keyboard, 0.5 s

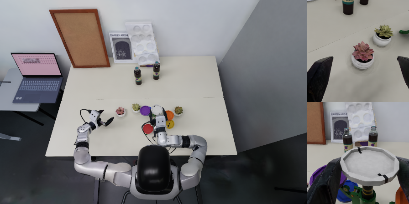R 23 796 343, -17 2 99, 99 2 17, 61. L -276 898 357, 58 35 73, 80 -8 -59, 81. Camera 1030, 0 90 44, 100 -1 0

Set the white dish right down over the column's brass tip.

R> a1 w1 x41
